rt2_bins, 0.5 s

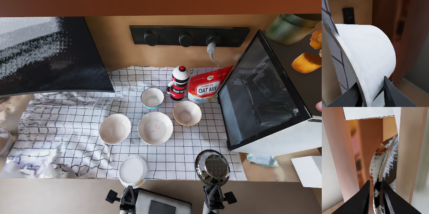R 403 -196 14, 65 10 76, 73 21 -65, 16. L 312 182 26, 70 3 71, -70 -10 70, 25. Base. Camera 374 57 695, 47 11 -88, 23 -97 0

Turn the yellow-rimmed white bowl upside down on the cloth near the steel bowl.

0 128 128 128 128 128 128 208 126 128 119 128 129 127 184 128 128 128
